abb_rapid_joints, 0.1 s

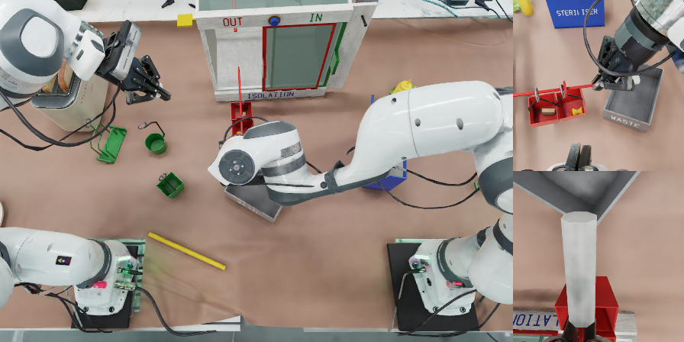R joints 37 28 37 -103 -62 123 -76, 341 86 202, 55 2 -83, -5 100 0, 6. L joints -7 -27 -8 -136 -43 111 102, 377 269 389, -6 -60 -80, -99 16 -4, 0. Camera -50 34 1037, 33 1 -94, -1 -100 -1
T_ROB_R: MoveAbsJ [37.3,27.6,36.9,-102.8,-61.5,122.8,-75.8], vmax, fine, tool0;
T_ROB_R: g_MoveTo 6.4;
T_ROB_L: MoveAbsJ [-6.8,-27.0,-7.7,-136.4,-43.1,110.6,101.9], vmax, fine, tool0;
T_ROB_L: g_MoveTo 0.0;

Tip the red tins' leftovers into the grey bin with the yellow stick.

T_ROB_R: MoveAbsJ [37.4,28.2,36.8,-102.2,-61.5,122.8,-75.9], vmax, fine, tool0;
T_ROB_R: g_MoveTo 0.3;
T_ROB_L: MoveAbsJ [-7.5,-36.6,-10.3,-140.7,-40.1,107.7,95.6], vmax, fine, tool0;
T_ROB_L: g_MoveTo 0.1;
